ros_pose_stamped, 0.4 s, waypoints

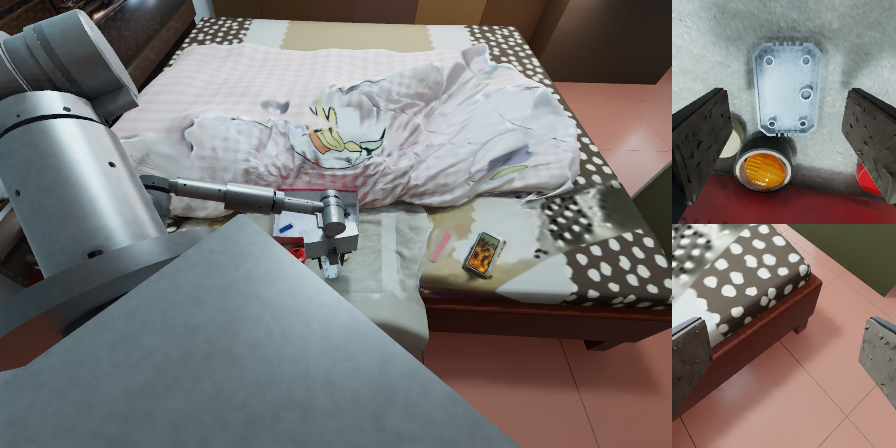R 729 -409 272, 74 -1 -68, -1 -100 0, 78. L 432 396 48, 0 1 -100, -81 59 1, 60. Base. Head 42 53. Camera 68 41 914, 45 41 -80, 67 -74 0
right_pose: {position: {x: 0.7289, y: -0.4087, z: 0.2718}, orientation: {x: 0.916, y: -0.007, z: 0.402, w: 0.001}}
right_gripper: {position: 0.0779}
left_pose: {position: {x: 0.4319, y: 0.3955, z: 0.0480}, orientation: {x: -0.453, y: 0.891, z: 0.005, w: 0.002}}
left_gripper: {position: 0.0597}
base: {forward: 0.0000, left: 0.0000, turn_left: 0.000}
head: {pan: 0.729, tilt: 0.924}

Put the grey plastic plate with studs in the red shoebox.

right_pose: {position: {x: 0.7288, y: -0.4088, z: 0.2718}, orientation: {x: 0.916, y: -0.007, z: 0.401, w: 0.001}}
left_pose: {position: {x: 0.4291, y: 0.3950, z: 0.0157}, orientation: {x: -0.460, y: 0.888, z: 0.004, w: 0.001}}
left_gripper: {position: 0.0560}
base: {forward: 0.0000, left: 0.0000, turn_left: -0.001}
